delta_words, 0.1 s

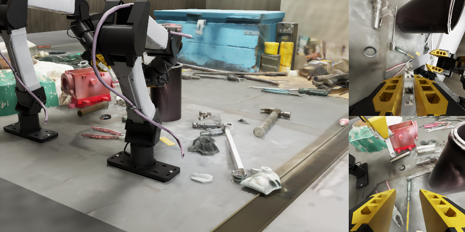R -108 274 1132, -50 57 65, 84 14 53, 44. L -237 238 1230, 58 76 -30, 66 -65 -36, 16. Camera 438, 0 32 95, 100 -1 0

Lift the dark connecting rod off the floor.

R right 50 down 3 near 12 tipnear 9 cw 13 tipright 3 open 3 L left 32 up 17 away 40 tipaway 4 ccw 17 tipleft 11 close 16
